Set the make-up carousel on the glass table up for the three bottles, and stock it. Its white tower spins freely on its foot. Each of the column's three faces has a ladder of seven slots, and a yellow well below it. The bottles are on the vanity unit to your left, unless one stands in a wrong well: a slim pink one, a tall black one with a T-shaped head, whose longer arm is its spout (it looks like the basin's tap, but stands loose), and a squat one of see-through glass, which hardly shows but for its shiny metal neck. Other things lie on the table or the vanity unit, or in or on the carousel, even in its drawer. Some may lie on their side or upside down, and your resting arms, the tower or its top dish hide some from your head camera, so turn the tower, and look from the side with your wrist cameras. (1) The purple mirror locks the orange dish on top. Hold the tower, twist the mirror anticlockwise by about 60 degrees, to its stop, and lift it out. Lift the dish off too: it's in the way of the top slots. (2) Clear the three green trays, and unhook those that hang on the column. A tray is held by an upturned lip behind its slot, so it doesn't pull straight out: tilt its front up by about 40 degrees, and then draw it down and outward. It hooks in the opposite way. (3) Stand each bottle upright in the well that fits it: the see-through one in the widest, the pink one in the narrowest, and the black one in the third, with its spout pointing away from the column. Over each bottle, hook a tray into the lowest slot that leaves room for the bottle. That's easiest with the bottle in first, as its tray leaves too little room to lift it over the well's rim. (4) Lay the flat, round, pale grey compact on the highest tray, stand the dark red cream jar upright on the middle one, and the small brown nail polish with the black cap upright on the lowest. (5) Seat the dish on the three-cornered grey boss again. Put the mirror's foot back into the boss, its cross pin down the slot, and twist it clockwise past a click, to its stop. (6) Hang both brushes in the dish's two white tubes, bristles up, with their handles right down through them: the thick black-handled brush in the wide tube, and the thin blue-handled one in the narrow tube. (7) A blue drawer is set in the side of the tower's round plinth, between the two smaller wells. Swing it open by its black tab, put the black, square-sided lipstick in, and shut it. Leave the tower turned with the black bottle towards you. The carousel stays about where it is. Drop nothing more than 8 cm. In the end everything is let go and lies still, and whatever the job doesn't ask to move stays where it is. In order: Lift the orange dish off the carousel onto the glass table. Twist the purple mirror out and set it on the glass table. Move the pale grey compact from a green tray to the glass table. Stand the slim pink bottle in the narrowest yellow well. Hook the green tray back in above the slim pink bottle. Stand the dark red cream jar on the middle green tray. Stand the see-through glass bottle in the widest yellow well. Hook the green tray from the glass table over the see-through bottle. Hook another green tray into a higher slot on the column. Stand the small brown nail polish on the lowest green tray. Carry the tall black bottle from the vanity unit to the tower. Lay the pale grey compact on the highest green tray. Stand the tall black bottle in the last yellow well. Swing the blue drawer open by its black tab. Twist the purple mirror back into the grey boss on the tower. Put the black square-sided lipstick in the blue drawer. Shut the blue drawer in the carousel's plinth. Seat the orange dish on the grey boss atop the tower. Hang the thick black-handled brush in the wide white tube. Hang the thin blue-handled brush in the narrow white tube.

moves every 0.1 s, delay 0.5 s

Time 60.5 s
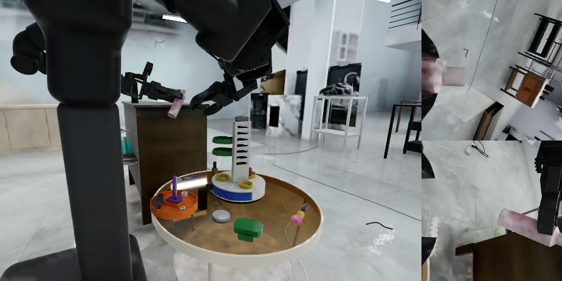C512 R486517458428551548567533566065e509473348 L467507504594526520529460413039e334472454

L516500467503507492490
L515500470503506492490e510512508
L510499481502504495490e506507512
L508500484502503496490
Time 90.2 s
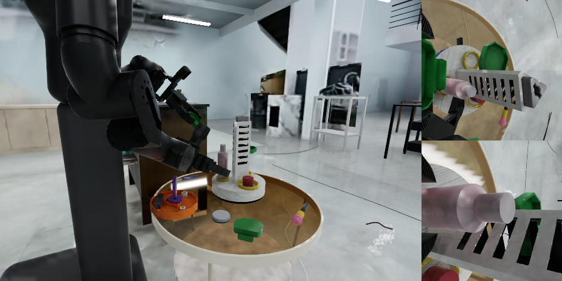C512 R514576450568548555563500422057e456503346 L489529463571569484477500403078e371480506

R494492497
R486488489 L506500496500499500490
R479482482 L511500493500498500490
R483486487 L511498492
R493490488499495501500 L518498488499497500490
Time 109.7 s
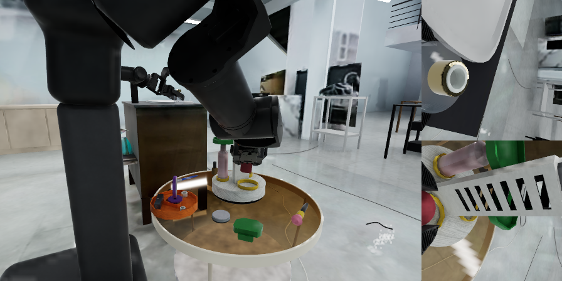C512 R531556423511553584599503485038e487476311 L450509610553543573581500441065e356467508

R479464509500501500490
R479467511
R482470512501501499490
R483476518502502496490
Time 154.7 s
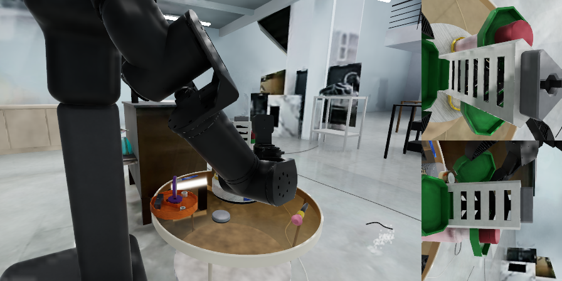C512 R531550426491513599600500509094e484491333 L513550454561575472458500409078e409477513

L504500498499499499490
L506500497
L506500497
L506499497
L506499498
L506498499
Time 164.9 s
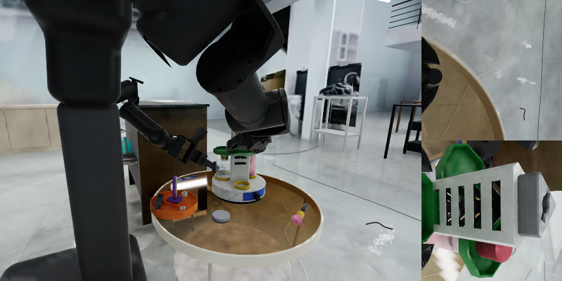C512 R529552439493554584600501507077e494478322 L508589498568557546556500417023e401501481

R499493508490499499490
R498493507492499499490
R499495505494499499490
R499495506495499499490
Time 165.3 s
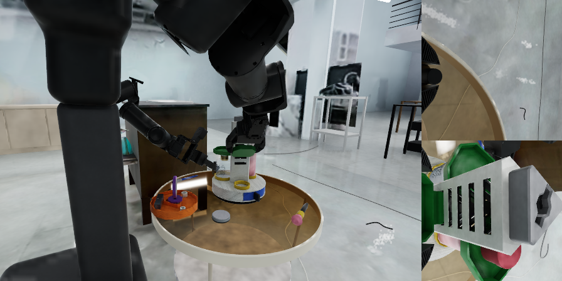C512 R529552437494569573600502507077e499475323 L508589498568558545556500417023e401501481

R499497505496500500490
R499496505
R499497504
R500498503
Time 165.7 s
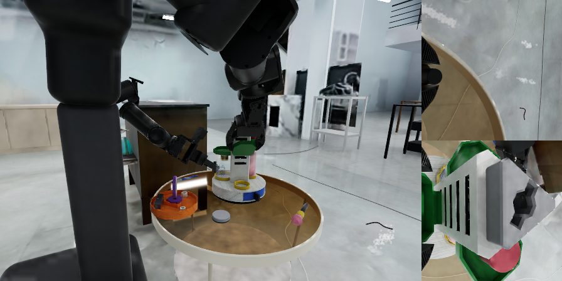C512 R529551438495580559600501507077e504473329 L508589498568558545556500417023e401501481

R500499502
R500500501
R500503497
R500505494
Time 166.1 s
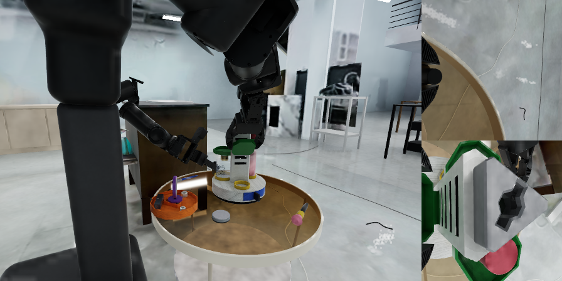C512 R529550438495583556600501507077e505473331 L508589498568558545556500417023e401501481

R500505495
R500502496
R500501494
R500500493
R499499496
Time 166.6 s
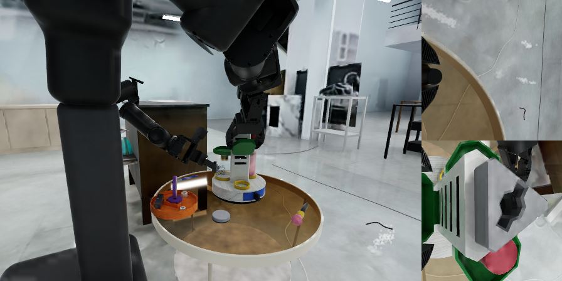C512 R529550438495583556600501507077e505473331 L508589498568558545556500417023e401501481

R499499498e497503498
hold
R499498501
R500497503
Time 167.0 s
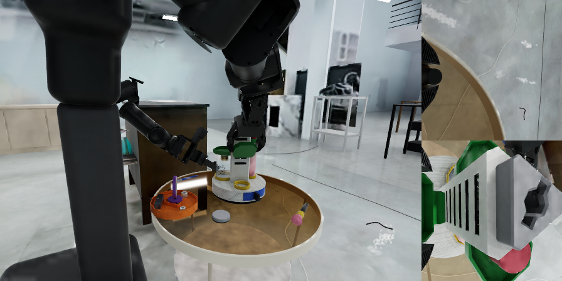C512 R530552435495583556600501507077e504472329 L508589498568558545556500417023e401501481

R500498502
R500499502
R500498502
R500498502
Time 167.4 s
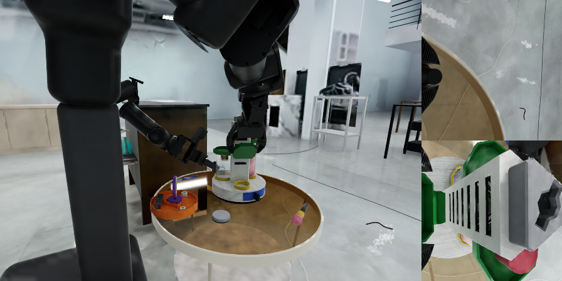C512 R529552433495583556600501507077e503472327 L508589498568558545556500417023e401501481

R500498502
R500499502
R500499502
R500499502
R500499502
R500499502
R500499502
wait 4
R498494497 L500496500
R496489494 L500492500
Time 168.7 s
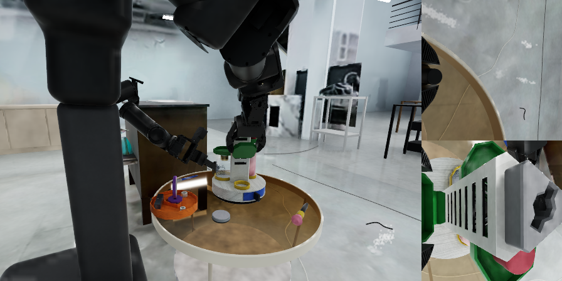C512 R529552434495583556600501507077e503472327 L508589498568558545556500417023e401500481

R491476487 L500482499
R486468481 L500475497499501499490
R484462479 L502463491499503498490
R482460478 L502456486498503499490
R486464483 L505452482498504498490
R491468488 L506451481498504497490
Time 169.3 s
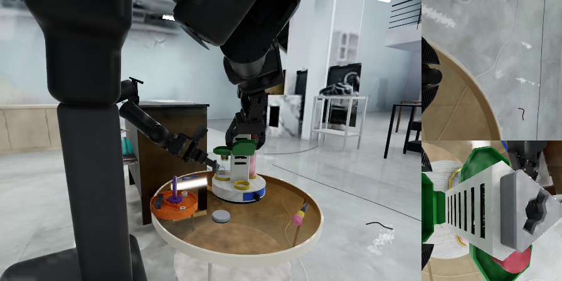C512 R529550433495583556600501507077e503472326 L509587498568557546556500417023e401500482

R500481500 L504457483498503498490
R510491510 L503462485499504499490
R511496514 L503469487499504499490e493496505
R515502518 L504470485500505499490e495497504
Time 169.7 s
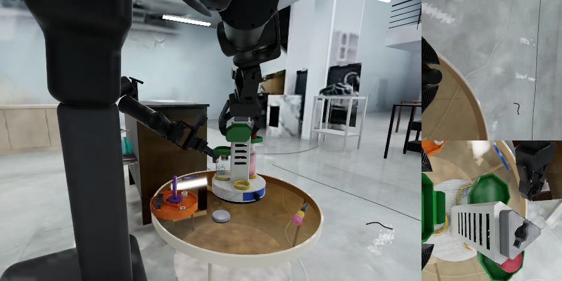C512 R522534424495583556600502507077e503464316 L509572495570557543554499416023e394496491

R519507524 L502471479501506500490
R518507523 L501474480501506500490
R510504511 L503477476501507500490
R503502502 L503480471501509500490
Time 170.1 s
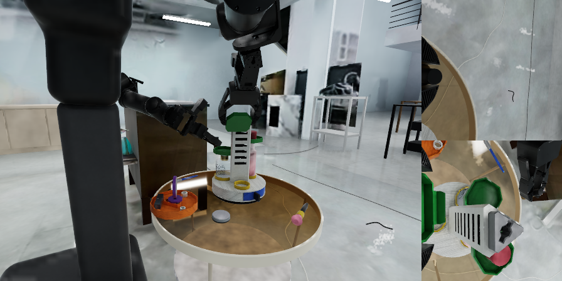C512 R523527425495583556600501507077e504462316 L511556489573557539549496413023e391493497

R499502499e498504501 L503482473501508500490
L504490472501507501490
R498501500 L505496469501506501490
L506498469500506500490
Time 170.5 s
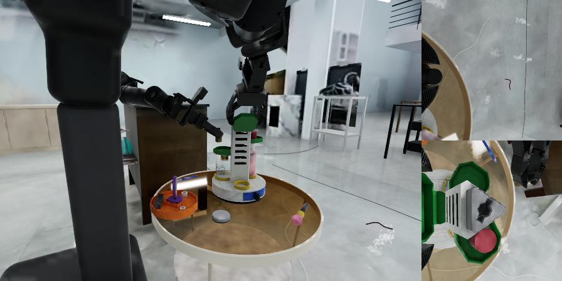C512 R529528433495583556600501507077e507465324 L512545482575556534543497410023e390492499

L505501475500504500490
L504503480500503500490
L503504483
L502503487500502501490
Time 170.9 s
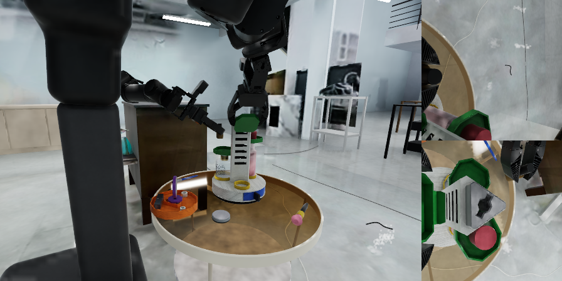C512 R530528433495583556600501507077e507465325 L513540471578557527533499406023e393491499

L502502489
L502502491500502500490
L502502491
L501502492
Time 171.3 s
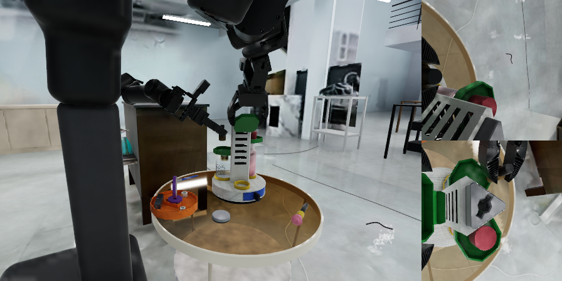C512 R530528433495583556600501507077e507465325 L515540462579557523528499404023e396494496

L502502491
L501502493501501500490
L500501496
hold
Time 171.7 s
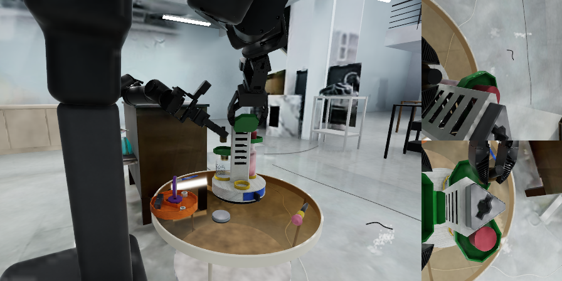C512 R530529433495583556600501507077e507465325 L516541458579557521526499404023e398495494

hold
hold
R500500501
R500500502
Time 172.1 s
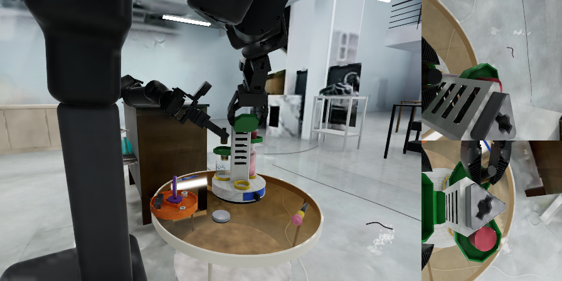C512 R530529433495583556600501507077e507466325 L516542455579557521525500403023e399495493

R500501503
R500501504499500499490
R501501505
R501500506
R501500505
R501499505
R501498505
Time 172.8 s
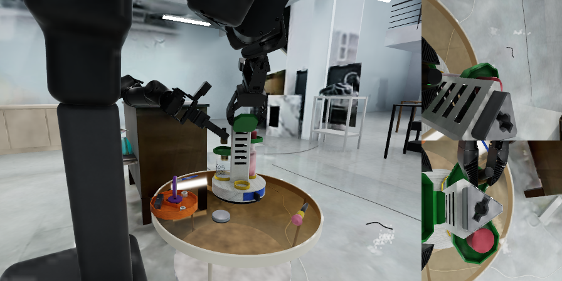C512 R529529434495583556600501508077e507466326 L516542455580557521525500403023e399495493

R502497505
R501497504
R501496504
R501497503
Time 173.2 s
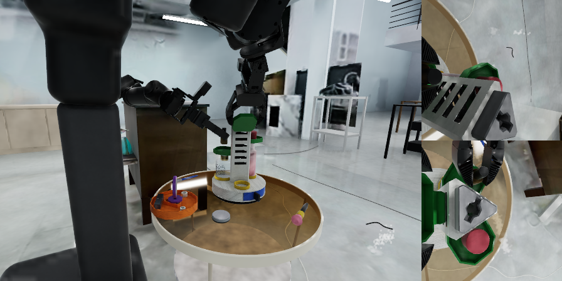C512 R529528437495583555600500508077e508467328 L516542455580557521525500403023e399495493

R501497503
hold
hold
R501500500501500500490
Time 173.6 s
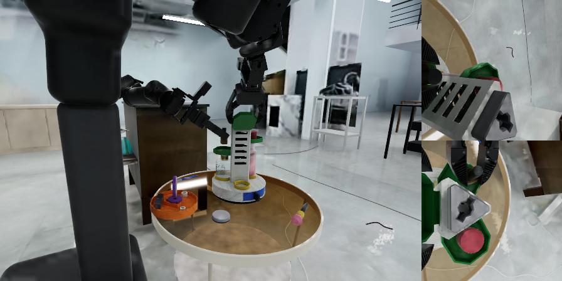C512 R529527438496583555600500508077e508467330 L516542455580557521525500403023e399495493

hold
R501501499504500500490
R501501499506500500490
R501502498507500501490
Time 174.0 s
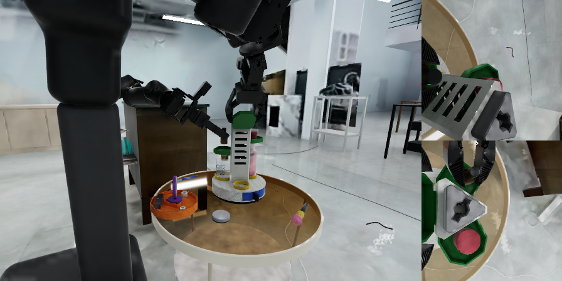C512 R529527439495583555600500508077e509467331 L516542455580557521525500403023e399495493

R500502498508500501490
R500502498511501501490
R501503498512501501490
R501503498513500501490
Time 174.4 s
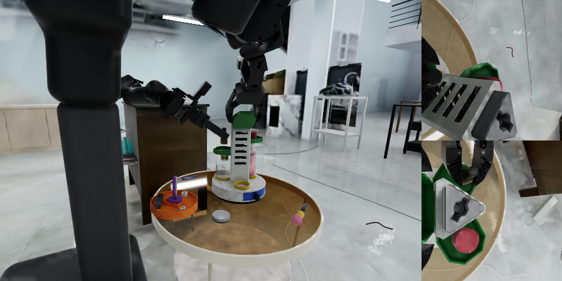C512 R529527440495581559600500508077e508467329 L516542455580557521525500403023e399495493

R501503498513500501490
R500504498514501501490
R500504498514501501490
R500505498513500502490
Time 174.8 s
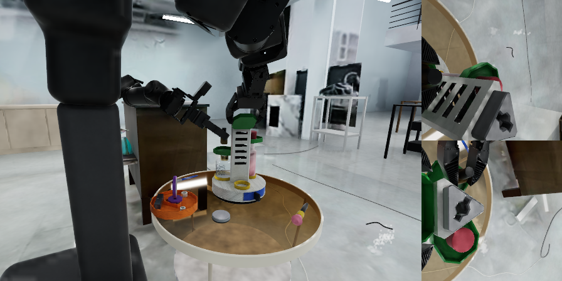C512 R529527440494572569600500508077e503468321 L516542455580557521525500403023e399495493

R500505498513500502490
R501505498513501501490
R500506498513501501490
R500506498513500502490
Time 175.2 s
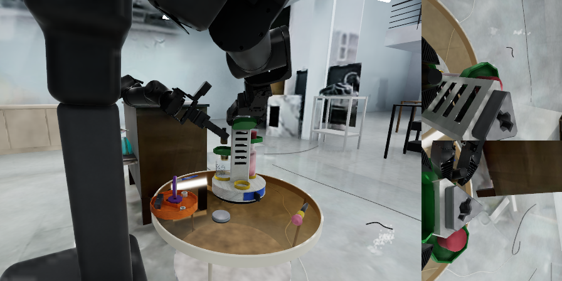C512 R529528440494557582600500508077e497470315 L516542455580557521525500403023e399495493

R500506498513500502490
R501506499511501501490
R501506499509501501490
R501505499507500501490
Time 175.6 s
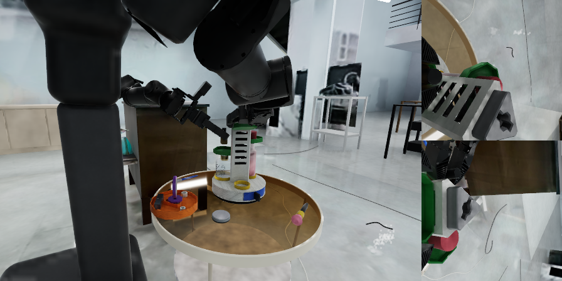C512 R529528440493541591600500508077e493474314 L516542455580557521525500403023e399495493

R500504499506500501490
R500503499504501501490
R500502499
hold
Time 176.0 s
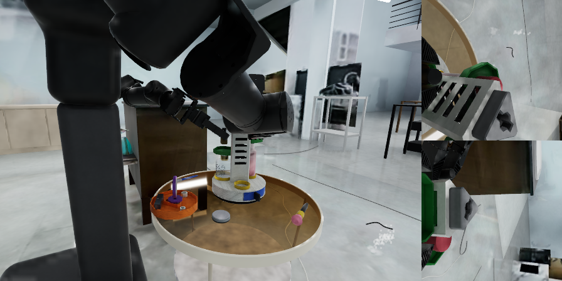C512 R529529440492522597600500508077e488481317 L516542455580557521525500403023e399495493

Re496504502
Re496504502
hold
hold
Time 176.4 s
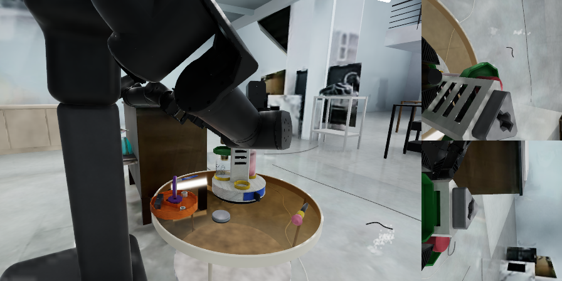C512 R529530439492515599600500508077e485484320 L516542455580557521525500403023e399495493

hold
L500501500
L500502500
L500505499
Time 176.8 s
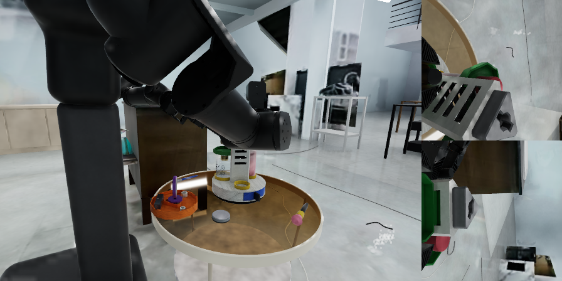C512 R529530439492514599600501508077e484485321 L516542455580557521525500403023e399495493

L500507499
L499506499
L499506499
L499507499
L499507499
L499507499
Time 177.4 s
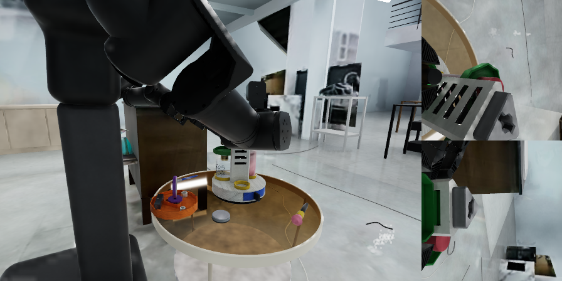C512 R529530439493515599600501507077e484485321 L517543456580557521525501403023e399496492

L499507499
L499507499
L499507499
L499507498
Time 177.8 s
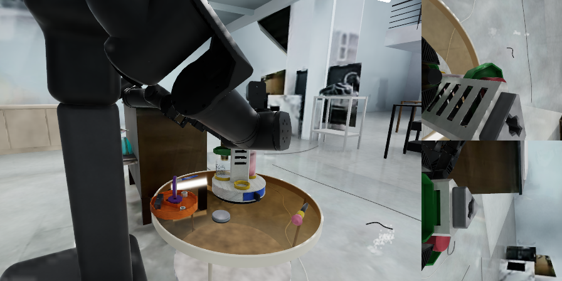C512 R529530439493515599600501507077e484485321 L517545456580557521525501403023e399496492

L499506499
L499505499
L499504499
L499503499
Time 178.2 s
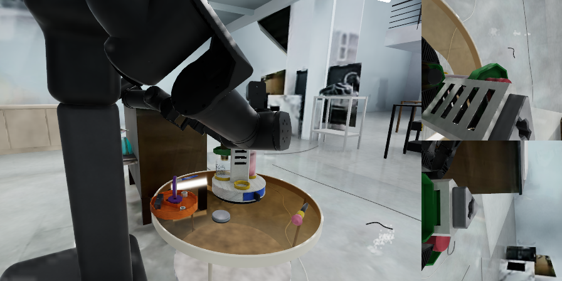C512 R529530439493515599600501507077e484485321 L517547456580557521525501403023e399496491

L499502499
L499502499
L499502499
L499502499
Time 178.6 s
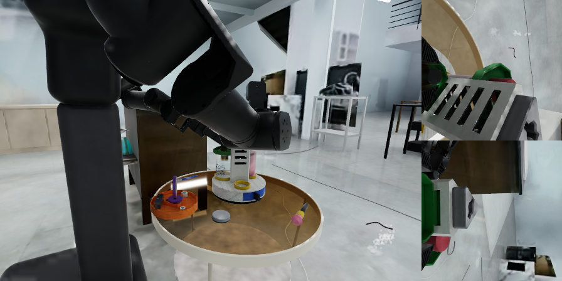C512 R529530439493515599600501507077e484485321 L517549456580557521525501403023e399497491

L499501499
L499501499
hold
hold
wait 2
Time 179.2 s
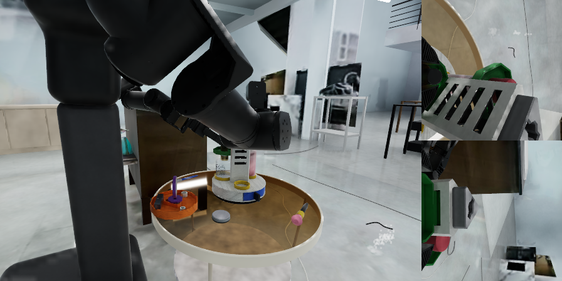C512 R529530439492515599600501508077e484485321 L517549456580556521525500403023e399497490

L499501499500500501522
L499501500500500501522
L500500501500500500518
L501498502500500500507
L501498502
L502498502
L502497503
L502497503
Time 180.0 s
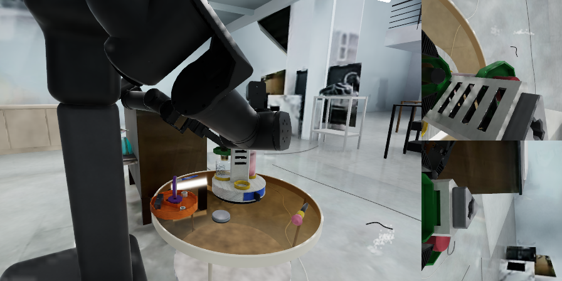C512 R529530439492515599600501508077e484485321 L516550455579558520525500403039e399497490

L498495502
L494492501
L483485499
L475479497
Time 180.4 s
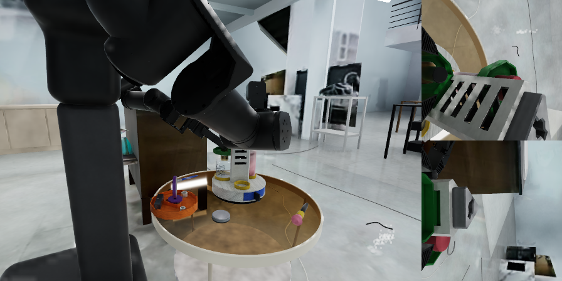C512 R529530439492515599600501508077e484485321 L516551454579558520525500403043e399497490

L479483496
L484486510501495499535
L483487526502489500535
L483485531502488499527
L485485532502488499511
